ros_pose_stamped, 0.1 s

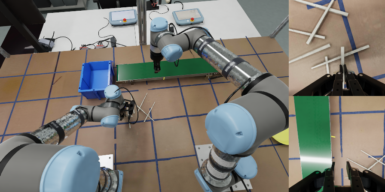R 567 -59 219, 0 0 -100, -100 1 0, 29. L 358 170 36, -2 -7 -100, -96 27 0, 6. Camera 9 54 946, 46 -3 -89, -10 -100 -2
right_pose: {position: {x: 0.5673, y: -0.0590, z: 0.2190}, orientation: {x: 0.704, y: -0.710, z: 0.001, w: 0.001}}
right_gripper: {position: 0.0295}
left_pose: {position: {x: 0.3578, y: 0.1705, z: 0.0365}, orientation: {x: 0.606, y: -0.795, z: 0.020, w: 0.029}}
left_gripper: {position: 0.0058}

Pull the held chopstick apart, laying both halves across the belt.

right_pose: {position: {x: 0.5673, y: -0.0591, z: 0.2191}, orientation: {x: 0.704, y: -0.711, z: 0.000, w: 0.001}}
right_gripper: {position: 0.0298}
left_pose: {position: {x: 0.3749, y: 0.1596, z: 0.0577}, orientation: {x: 0.705, y: -0.709, z: 0.019, w: 0.022}}
left_gripper: {position: 0.0000}
